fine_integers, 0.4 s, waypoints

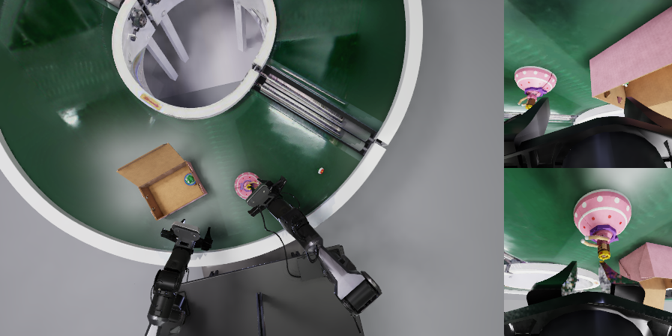R 360 -104 114, 55 33 -77, -52 85 -1, 29. L 280 128 156, 58 -29 -76, 50 87 4, 80. Camera 380 -85 1189, 4 -2 -100, -26 -97 1
35955,-10365,11429,-6707,23662,2293,2888,27979,12752,15580,6477,23604,-1818,7987

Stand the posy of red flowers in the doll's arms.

34816,-17227,10745,-7956,24351,2193,2990,27974,12771,15584,6469,23600,-1809,7954
